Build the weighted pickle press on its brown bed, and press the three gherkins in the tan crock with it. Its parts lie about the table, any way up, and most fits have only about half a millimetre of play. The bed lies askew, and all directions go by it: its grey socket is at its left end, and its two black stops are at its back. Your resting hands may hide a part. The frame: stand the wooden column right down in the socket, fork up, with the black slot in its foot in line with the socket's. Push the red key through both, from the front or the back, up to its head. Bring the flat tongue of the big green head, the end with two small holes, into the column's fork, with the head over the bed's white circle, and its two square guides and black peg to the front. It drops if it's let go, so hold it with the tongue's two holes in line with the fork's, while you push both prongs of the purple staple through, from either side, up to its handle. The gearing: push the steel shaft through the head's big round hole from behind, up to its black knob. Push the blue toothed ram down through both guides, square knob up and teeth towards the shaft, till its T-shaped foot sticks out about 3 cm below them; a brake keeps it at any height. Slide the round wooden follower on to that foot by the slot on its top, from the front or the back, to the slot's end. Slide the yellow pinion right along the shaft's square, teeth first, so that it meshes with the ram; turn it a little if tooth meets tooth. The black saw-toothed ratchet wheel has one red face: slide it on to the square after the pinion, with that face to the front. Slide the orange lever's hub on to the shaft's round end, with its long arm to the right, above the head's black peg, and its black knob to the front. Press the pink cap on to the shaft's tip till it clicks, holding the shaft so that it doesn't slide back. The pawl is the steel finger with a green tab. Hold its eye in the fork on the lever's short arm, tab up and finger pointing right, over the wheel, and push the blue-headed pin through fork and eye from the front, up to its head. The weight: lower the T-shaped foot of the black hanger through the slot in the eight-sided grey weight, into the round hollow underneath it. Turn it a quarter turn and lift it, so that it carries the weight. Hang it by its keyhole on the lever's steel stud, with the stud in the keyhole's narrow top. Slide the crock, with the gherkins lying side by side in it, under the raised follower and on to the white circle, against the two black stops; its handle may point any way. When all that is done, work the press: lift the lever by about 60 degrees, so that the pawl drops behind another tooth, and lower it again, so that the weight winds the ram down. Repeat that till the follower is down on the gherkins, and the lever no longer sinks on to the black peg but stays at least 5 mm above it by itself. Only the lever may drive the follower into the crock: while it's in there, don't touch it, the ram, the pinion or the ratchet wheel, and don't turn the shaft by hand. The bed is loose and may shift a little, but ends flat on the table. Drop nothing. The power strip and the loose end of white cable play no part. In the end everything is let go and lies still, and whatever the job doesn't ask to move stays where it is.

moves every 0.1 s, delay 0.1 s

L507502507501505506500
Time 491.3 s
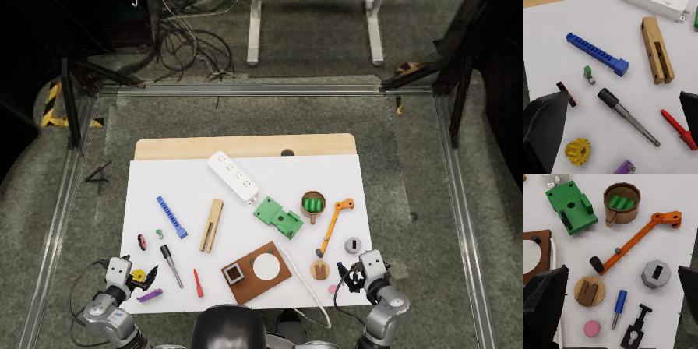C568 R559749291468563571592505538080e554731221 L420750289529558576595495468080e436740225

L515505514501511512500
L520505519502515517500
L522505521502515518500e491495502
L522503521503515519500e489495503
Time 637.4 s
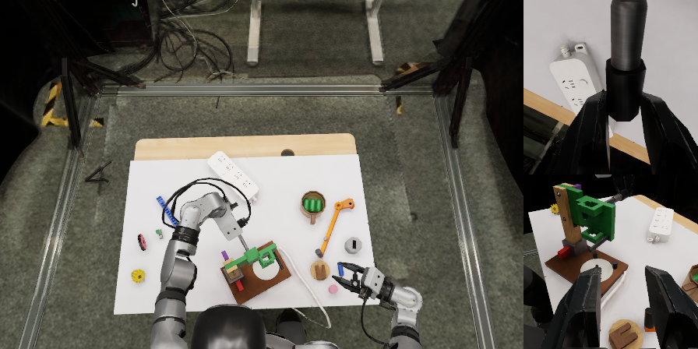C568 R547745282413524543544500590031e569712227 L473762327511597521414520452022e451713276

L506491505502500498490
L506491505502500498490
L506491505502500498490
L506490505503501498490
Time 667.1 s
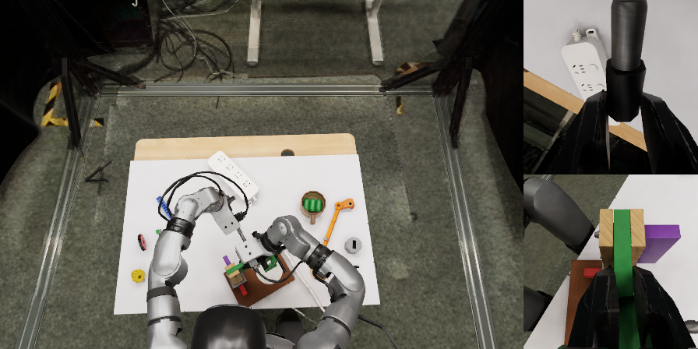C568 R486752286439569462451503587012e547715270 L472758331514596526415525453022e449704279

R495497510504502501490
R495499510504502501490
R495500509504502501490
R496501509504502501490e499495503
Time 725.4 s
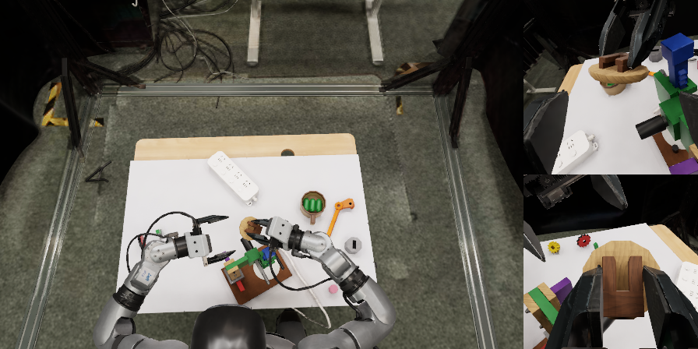C568 R491728306409528531531495595028e562715255 L481727302590529532521534408080e417720246

R492493497503496500490
R493492498503497500490
R493492498503497500490
R494492499503497501490
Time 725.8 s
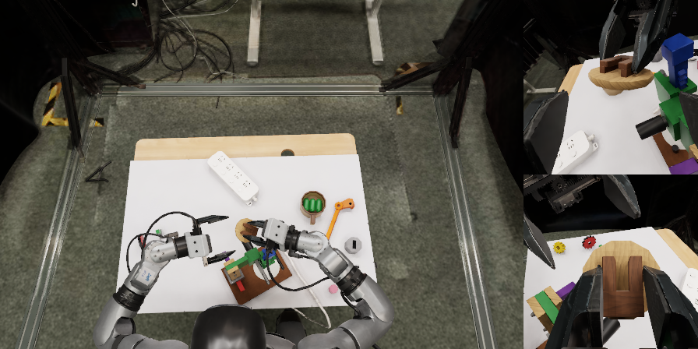C568 R488727304408528527527494596028e561715256 L481727302590529532521534408080e417720246

R496493500503498501490
R498494501
R500494503
R500494503
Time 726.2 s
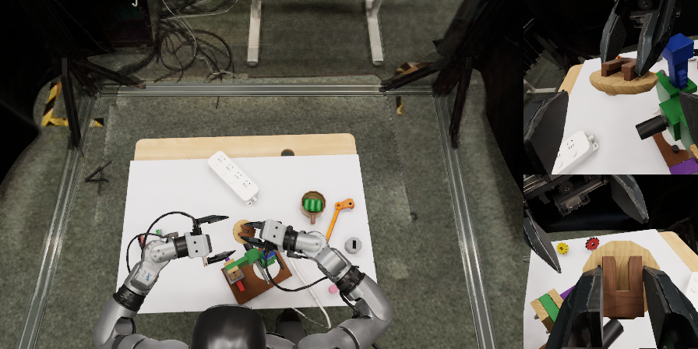C568 R487727304408528526525494597028e561715256 L481727302590529532521534409080e417720246

R500494503
R500494503
R500494503
R500495503
R500495503
R501495502
R501495502
R501495503
R501496502
R501496502
R501496503
R501496502
R501496503
R501496502
R501496502
R501496502
R501496502
R501496502
R501496502
R501497502
R500498501
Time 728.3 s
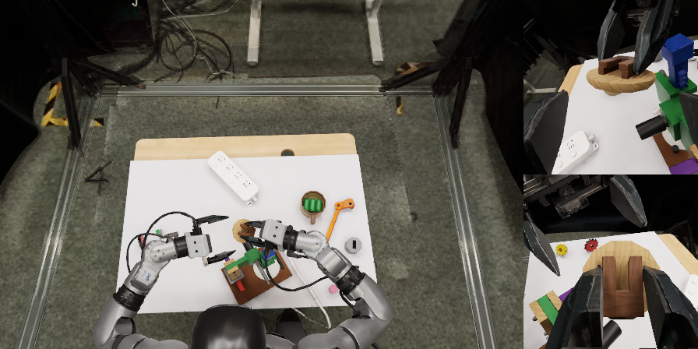C568 R487726304407527526525492596028e561715256 L481727302590529532521535409080e417720246

R500498501
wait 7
L503500501
L505501502500501501500
L506502503
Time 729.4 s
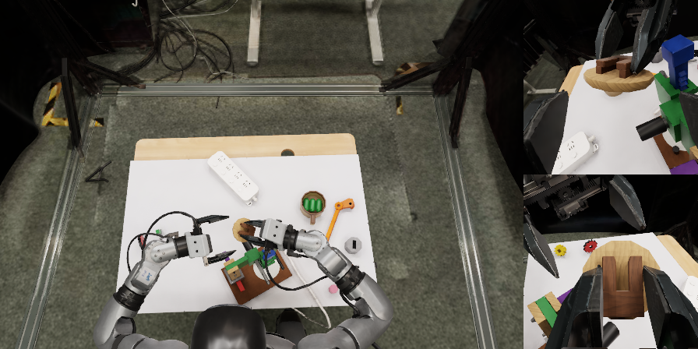C568 R487726304407527527525492596028e561715257 L482726302591528531520535409080e417720246

L506504503
L505506504
L506505504
L505505504
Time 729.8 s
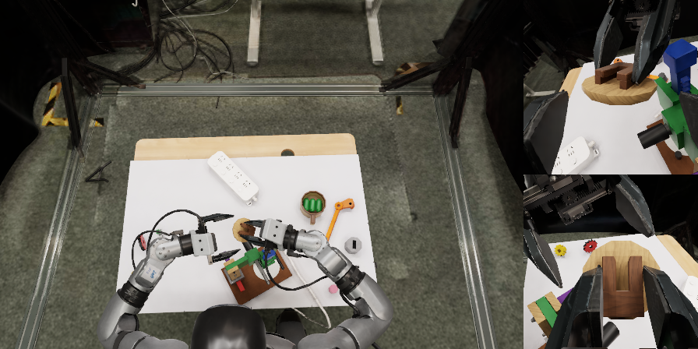C568 R487726304407527527525492596028e561715257 L484727303591529530519535408080e419721249

L506505503
L506505503
L506505503
L506505503
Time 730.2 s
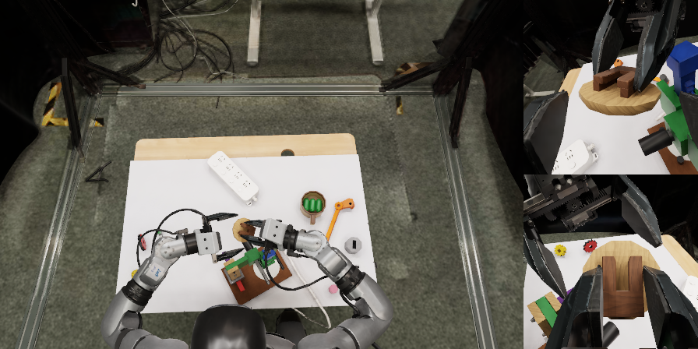C568 R487726304407527527525492596028e561715257 L487728303591529530519535408080e420722250

L505505504
L506504504
L506505504
L506505504
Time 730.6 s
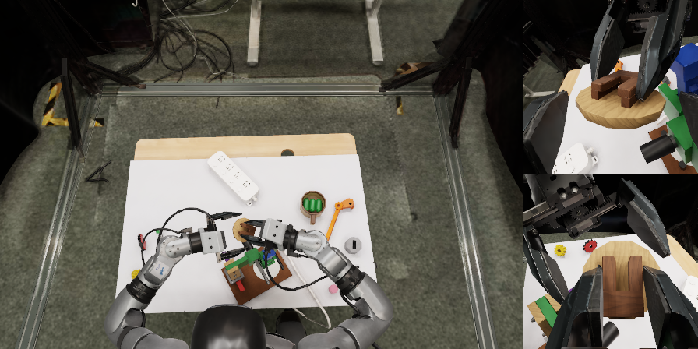C568 R487726304407527527525492596028e561715257 L489729304591529530519535408080e421723251

L503504503
L501503502
L499502501500500501460
L499501501500500501460
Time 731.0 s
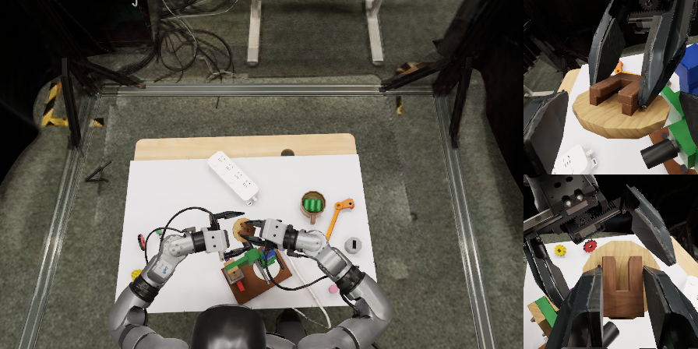C568 R487726304407527527525492596028e561715257 L490729305591529530519535408067e422723252

L499501501500500501460
L500501500500500501460
L500501500499500501460
L500501500499500501460
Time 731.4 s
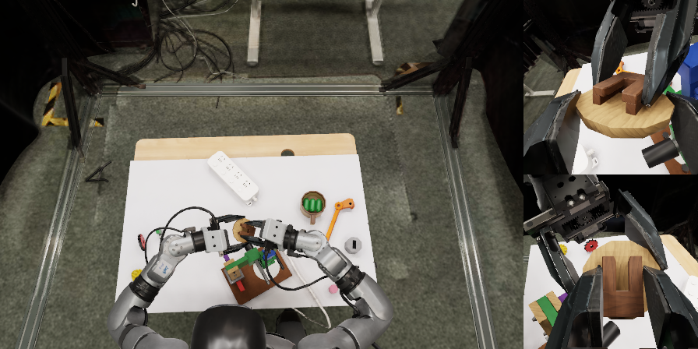C568 R487726304407527526525492597028e561715257 L490729305591529531520535408060e422723252

hold
hold
hold
hold
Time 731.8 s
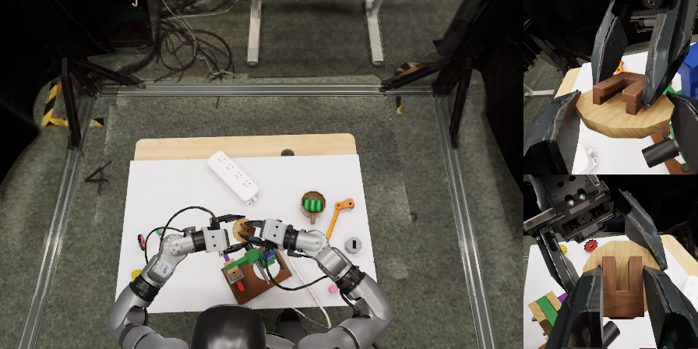C568 R487726304407527526525492597028e561715257 L490729305590530531519535408060e422723252

hold
R499500500500500500514 L487509502501501499490
R499500500500500500514 L474516504502503499490
R500500500500500500512 L472517506502502499490
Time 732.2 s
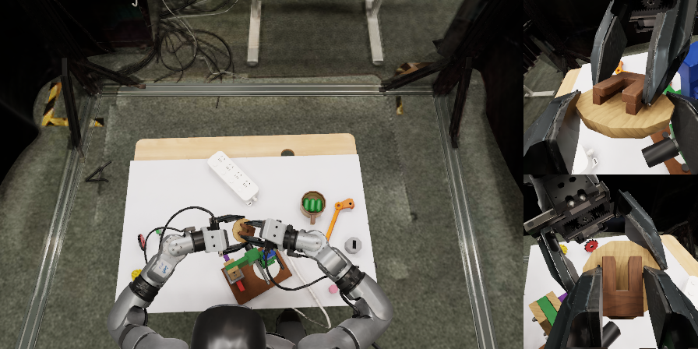C568 R487726304407527526525492596038e561714256 L487733305591530528518534408060e422723252

R509498496 L470512508504503498490
R518495493 L468513508505504497490
R517495493 L473511507504503497490
R517490491496498504500 L474509505505504496490
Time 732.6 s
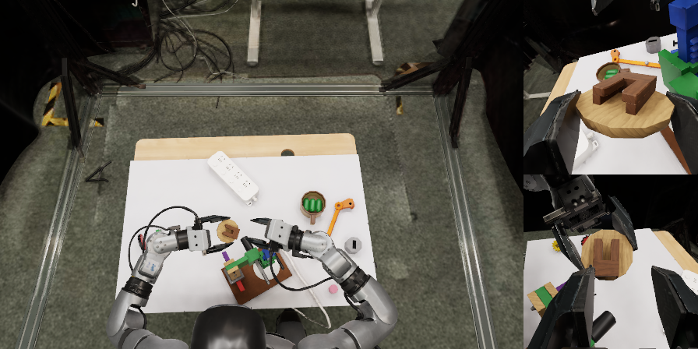C568 R492725304408528528526491596040e564713254 L477738307593527526515537408060e422725250

R522489489493498506500 L472507504505505496490
R521489492487498508500 L479490500507507492490
R512489497484498511500 L489471496509509488490
R505492500483497511500 L505460492508508487490
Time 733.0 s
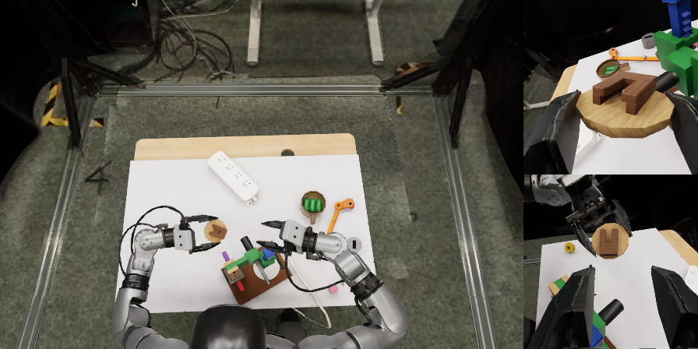C568 R498722301406524522524503597040e566710251 L471737306596521519508542409060e424726251

R504495500484498510500 L515458492507505487490
R504496499486498509500 L520460491506504489490
R504496499485498509505 L522461493506502488490
R504495500485498509505 L523462494507501487490
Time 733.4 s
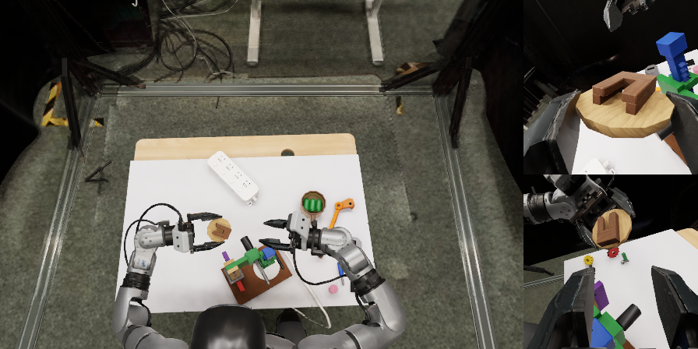C568 R499721301403518517520521596042e566710252 L477725304599508514509547412060e424726252

R503495500486498509500 L522464496507501487490e510508503
R503496499485498510500 L524468499508501484490e518513506
R503496499484498510500 L523474503509500484490
R503497499486498508500 L517482503508499488490
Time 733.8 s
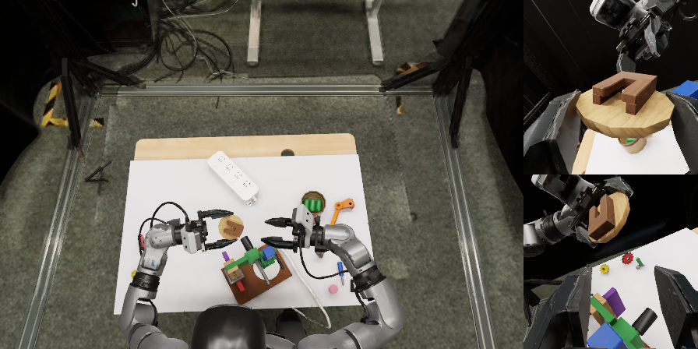C568 R500719302401511513516538591045e565710254 L486714304599489513517552417060e428728254

R503497499485498509500 L507491503504499494490
R503495499483497511500 L502497501
R504494499480497512500
R505494499480497512500
